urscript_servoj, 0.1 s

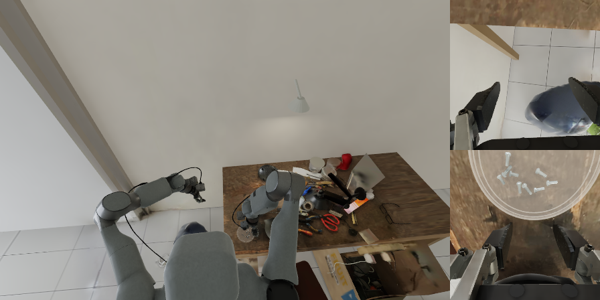R joints -124 -74 43 105 79 -27 -17, 378 -251 12, -2 -20 -98, 100 -6 -1, 50. L joints -43 -63 102 -78 -69 17 30, 610 59 116, 24 -39 -89, -97 -16 -19, 78. Camera -97 -57 1250, 70 -4 -72, -9 -100 -3
servoj([-2.1569, -1.2891, 0.7426, 1.8395, 1.3725, -0.4647, -0.2982]) # right
rq_move(128) # right
servoj([-0.7548, -1.0963, 1.7856, -1.3561, -1.2076, 0.2971, 0.5242]) # left
rq_move(56) # left

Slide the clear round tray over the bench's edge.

servoj([-2.1569, -1.2916, 0.7421, 1.8385, 1.3763, -0.4642, -0.2982]) # right
servoj([-0.7564, -1.0972, 1.7840, -1.3600, -1.2093, 0.3010, 0.5219]) # left
rq_move(57) # left
